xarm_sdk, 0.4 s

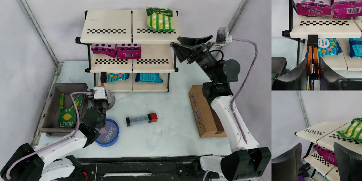R 370 -156 519, 61 64 47, 78 -59 -21, 59. L 338 167 260, 99 2 15, 3 -100 -2, 17. Camera -129 18 925, 56 -2 -83, -2 -100 1
right.set_servo_cartesian([369.6, -155.9, 518.8, -24.7, -59.1, -105.6])
right.set_gripper_position(599)
left.set_servo_cartesian([337.9, 167.0, 259.8, -7.2, -81.4, -171.3])
left.set_gripper_position(169)

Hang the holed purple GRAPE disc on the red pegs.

right.set_servo_cartesian([369.8, -156.0, 518.7, -24.7, -59.1, -105.6])
right.set_gripper_position(607)
left.set_servo_cartesian([341.0, 166.4, 273.7, 0.9, -81.2, -179.5])
left.set_gripper_position(0)
